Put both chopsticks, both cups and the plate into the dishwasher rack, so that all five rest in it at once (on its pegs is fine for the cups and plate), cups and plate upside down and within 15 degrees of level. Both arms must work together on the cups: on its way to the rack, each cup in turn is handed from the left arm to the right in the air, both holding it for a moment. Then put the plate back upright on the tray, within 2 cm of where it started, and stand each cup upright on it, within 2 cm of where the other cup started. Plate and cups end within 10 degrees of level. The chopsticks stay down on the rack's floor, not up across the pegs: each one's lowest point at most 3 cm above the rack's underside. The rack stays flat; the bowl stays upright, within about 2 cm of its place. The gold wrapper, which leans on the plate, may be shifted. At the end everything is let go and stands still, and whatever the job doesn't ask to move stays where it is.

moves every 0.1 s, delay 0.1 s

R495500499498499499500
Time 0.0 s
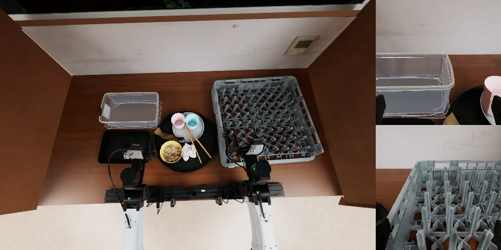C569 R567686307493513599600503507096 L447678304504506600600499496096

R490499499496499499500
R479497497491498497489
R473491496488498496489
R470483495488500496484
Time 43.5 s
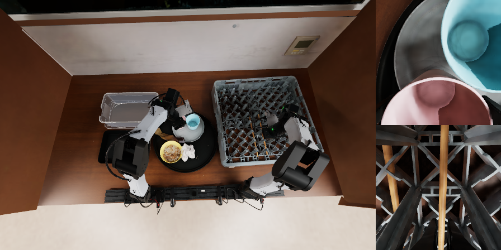C569 R605712313498600506600501505011 L489708335528595514547499412075

L500499501500500500460
hold
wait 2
R501496501 L500494501
R502492502 L500489501
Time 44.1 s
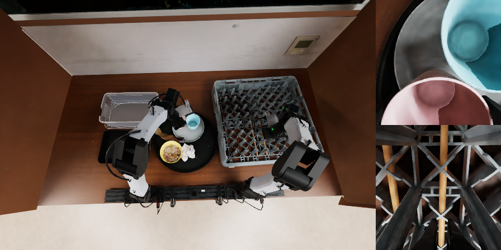C569 R605712313498600506600501505011 L489708335528595513547499412075

R503480504 L501476503
R504468508 L502464505
R504455510 L503449509505500498490
R504446511504500500500 L503441508505500498490
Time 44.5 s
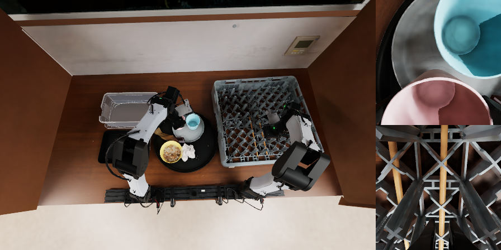C569 R605706312497600503600502505014 L488702333526596509547495412075

R496445511505501503505 L504441508505498495490
R490448511507502506505 L506444508505497493490
R477457510508503512509 L506455504501494488490
R467463511509504518507 L508462502498492484490
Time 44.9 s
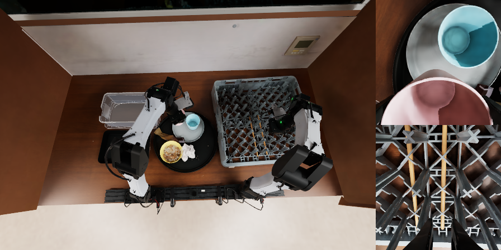C569 R604693313493600502600507504021 L489687334528596509548494413075

R458468511509505523510 L509471499495489480490
R454469512510506525508 L508474499493488477490
R451470511510507527511 L509475497492487476490
R450469511511507528508 L510475496491487475490
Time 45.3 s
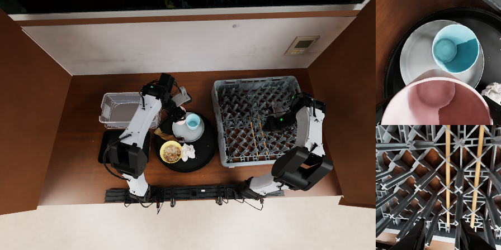C569 R592688314471596505596529499035 L491683334542590506556479420075

R449467510511507528511 L511475494491487474490
R447467508510507529508 L511476492490487474490
R446470505508506530511 L510475490489487474490
R446471503506506531508 L510472489490487474490
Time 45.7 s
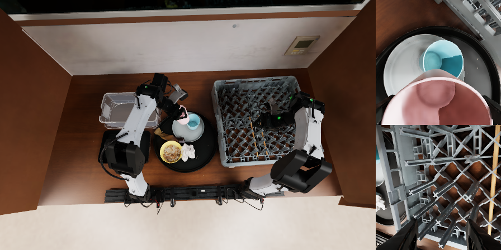C569 R578682317449585514586552496049 L493681334559580503561458432075

R447471502506507531511 L509471489490487474490
R447469503506507531508 L508470488490487474490
R448468503507507532511 L508470488489487474490
R449467503506507532508 L507471487488487474490
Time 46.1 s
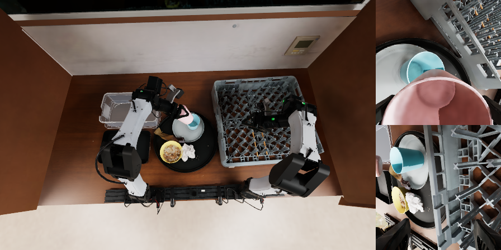C569 R564678317430568520569572494063 L496678334574566507559440446075

R449466502505507533511 L507471487487488474490
R450465501504507533508 L506471486487488474490
R450464498502506534511 L506472486486488474490
R451464494499506535508 L505472484485488474490
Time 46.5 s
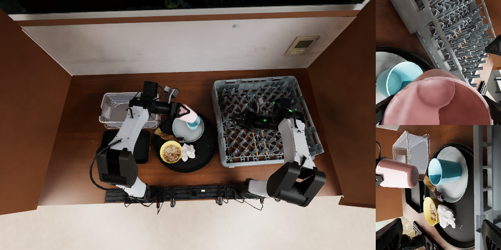C569 R550673321417546532549587501078 L498674334586549514550423459075

R452465490494505536511 L504473483483489474490
R453468484487503537508 L503475482481489475490
R467480480478500530500 L501481483483493481490
R471490482474499525506 L500484483482494483490
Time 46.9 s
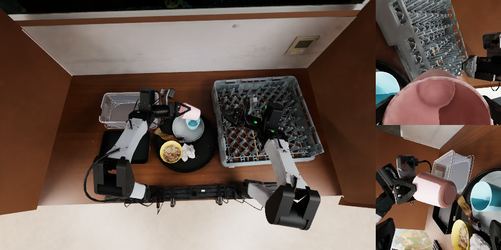C569 R536664322410516540523596515088 L500669333593530522536410473075

R474493488479499521505 L500485486486495484490
R475493491484500517500 L499485486487495485490
R486498495484501512500 L499487486488497489490
R489501499486502508500 L500488486489497490490
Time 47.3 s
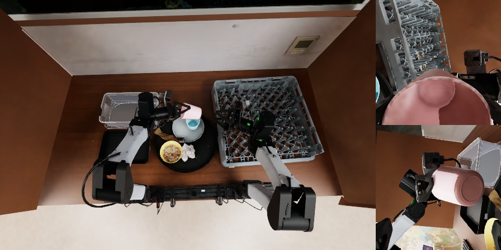C569 R527660319407503536505600506093 L501667332594520526525404485075

R490501502491502505500 L500487487493496489490
R489500501494502504500 L500487488493496489490
R491501502496502503500 L500490489491496491490
R493501502497502503500 L500492491492496493490
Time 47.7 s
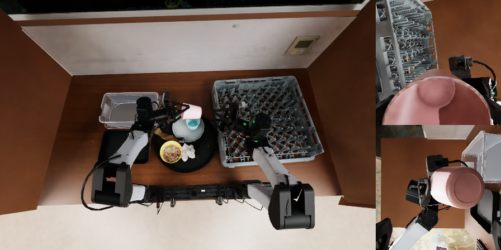C569 R524660320407501537501600500093 L500665331595512530515402492075

R493501502 L501490491493495491490
R492501501 L501487491493493488490
R494501501 L501490491493494490490
R497500501 L500493492492495492490
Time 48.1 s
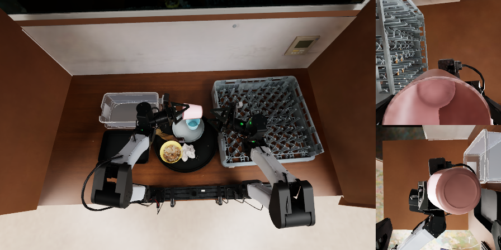C569 R522660320407500538499600498093 L501663330594505533507400495075

L499492494494496494490
L498491494497497496490
L498492494500498497490
L499491493502499498490
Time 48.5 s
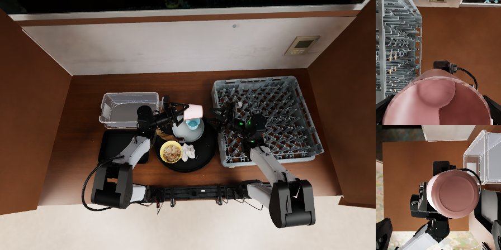C569 R521660321408500539499600497093 L501663330593503536501400504075

L499492493
L499493493
L499493493503499500490
L499493493503499500490
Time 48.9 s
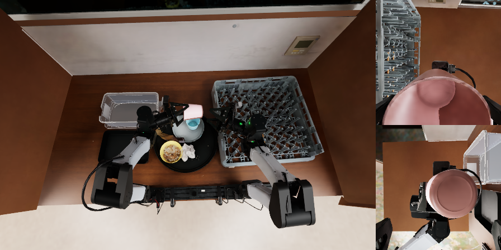C569 R521660321408500539499600497093 L501663330593502536501400505075

L499493493503499500490
L499493493503499500490
L499493492503500500490
L499493492503500500490
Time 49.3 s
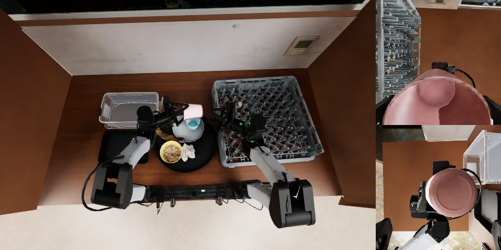C569 R521660320408500539499600497093 L501663330593503537501400505075

L499493492503500500490
L499493492504500500490
L499492492504500500490
L499493492504500500490
L499493492504500500490
L499493492503500500490
L499492492504500500490
L499492492504500500490
L499493492504500500490
L499492492504500500490
L499493492504500500490
L499493492504500500490
L499493492504500500490
L499493492504500500490
L499493492504500500490
L500493494503500500490
L500495497
L500498499
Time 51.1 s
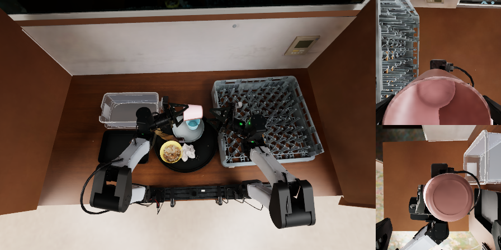C569 R521660320408500539499600497093 L501661329593502537500400503075

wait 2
R498501501
R497502502
R491504506
R487506510
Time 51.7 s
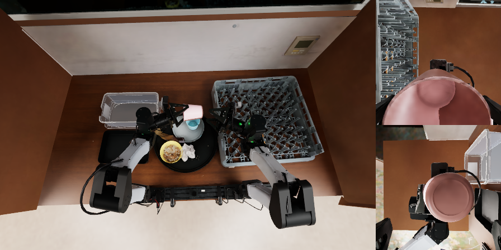C569 R520659320407499538499600499093 L501661329593502537501400503075

R483508513
R484505515
R486500516
R492495515
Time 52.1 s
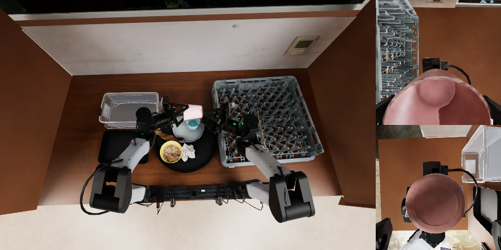C569 R514664321407501537500600496093 L501661329593501537501400502075

R493493514
R492492513
R491493513
R491494513
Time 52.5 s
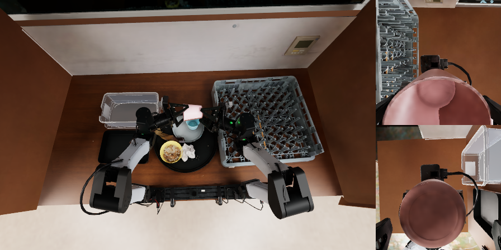C569 R512664323407501537500600496093 L501661329593501537501400502075

R493494512
R493494512
R493494512
R494494511
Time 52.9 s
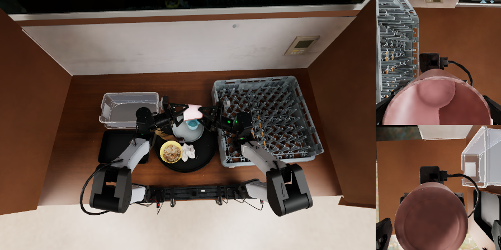C569 R510664324407501538500600496093 L501661329593502537501400502075

R496494510
R498493509
R498493509
R498493508
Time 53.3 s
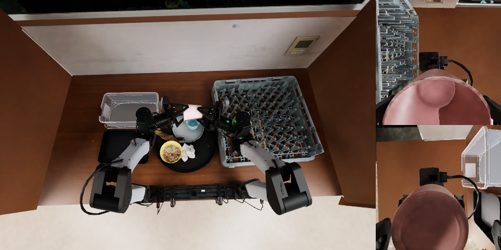C569 R509664325408501538500600496093 L501661329593502537501400502075

R498493508
R498493508
R498493508
R498493508
R499495506
R500498503
hold
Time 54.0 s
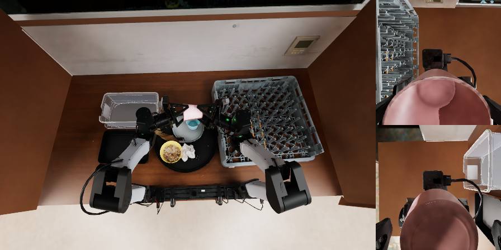C569 R509663326408500539499600497093 L501661329593502537501400502075

hold
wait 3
R500500501500500500460
R500500501500500500460
R500500501500500500460
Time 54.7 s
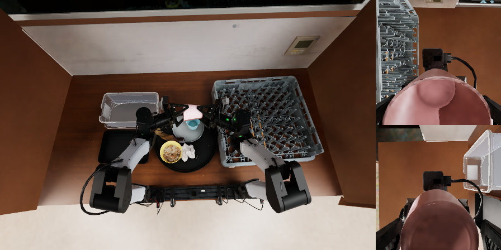C569 R509662326408500539499600498063 L501661329593502537501400503075

R500501500500500500460
R500501501500500500460
R500501500500500500460
hold
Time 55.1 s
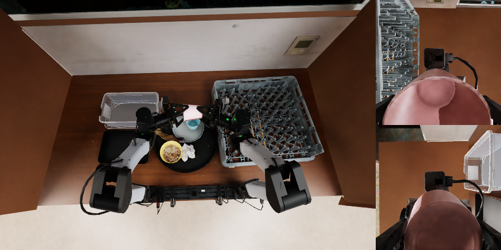C569 R509662326408500539499600498063 L501661329593502537501400503075

hold
L500499501499500499521
L501499501499500499521
L501499501499500499518
L500500500
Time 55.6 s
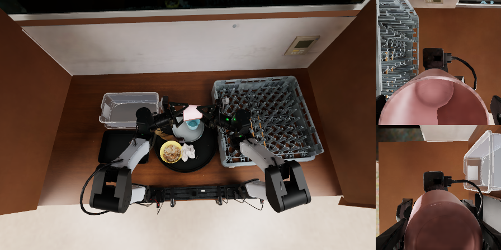C569 R509663327408500539499600498063 L501661329593501537501400503094

hold
hold
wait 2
R505500500
R509500500
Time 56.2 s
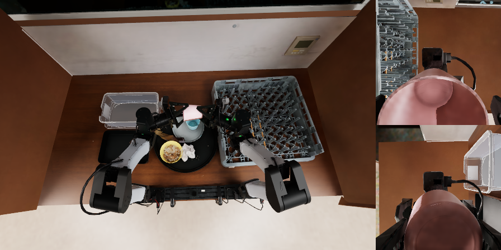C569 R509662327408500539499600498063 L501661329593501537500400503094

R520501501 L499501501
R530501500500499499490 L497501501
R536502498501497496490 L494502501501501501500
R536502494502494494490 L492502500501501502500
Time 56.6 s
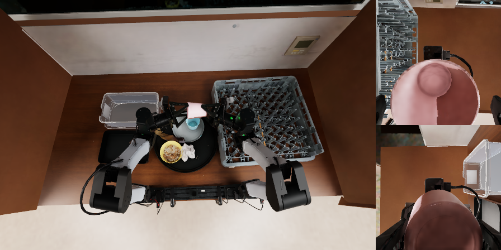C569 R517664329409502542500600496063 L501661329593501537500400503094

R532497491507491490490 L492503500503503506500
R527491492513488487490 L492502500506506509500
R523485492520486484490 L497495501513509513500
R521483493526484482490 L500486504520512515500
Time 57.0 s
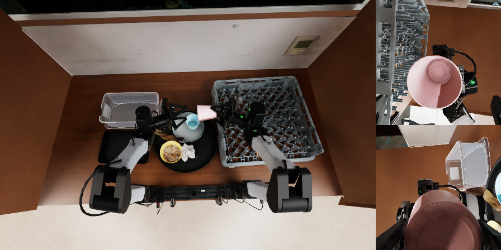C569 R527669329408518535514598486063 L499667328594512533508401512094

R520483495530483481490 L503484504525515517500
R521485500533483481490 L503484506528516517500
R522491504533483481490 L504488508530516517500
R523495505532484480490 L505494509529517517500
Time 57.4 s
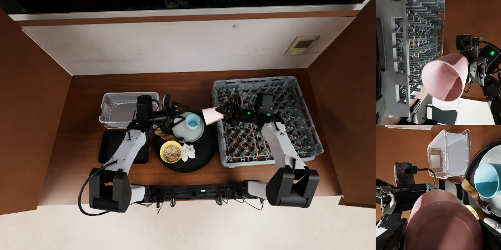C569 R534666326409533523534594499063 L500666327594527521527404500094

R525497507531485480490 L505496509528517518500
R526500507528486479490 L506497511528517518500
R526502507524486479490 L507498512528516518500
R526503506521487479490 L506500513526516519500
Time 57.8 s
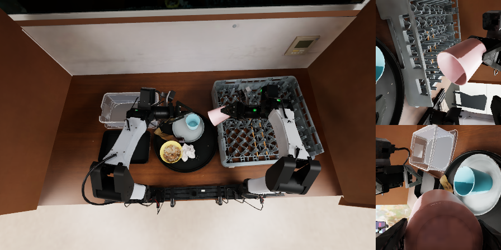C569 R541667327414548518551582524063 L501667327590541511543412480094

R527504505518487479490 L505502513524516519500
R527504504516488479490 L505503514523516519500
R527505504515489479490 L505505513522516519500
R528505503513489479490 L505506512520515520500
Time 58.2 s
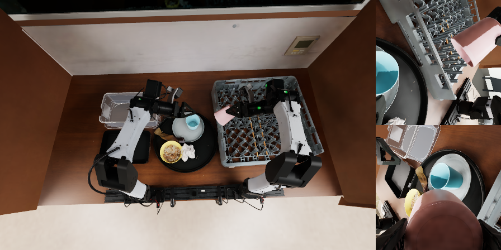C569 R549668329425564518564563545063 L503668328582557505554426460094

R528506502511490479490 L504506512519515520500
R528506502511490480490 L503506513518515520500
R528506501510490480490 L503507513518515520500
R529505500509491480490 L503508512517515520500
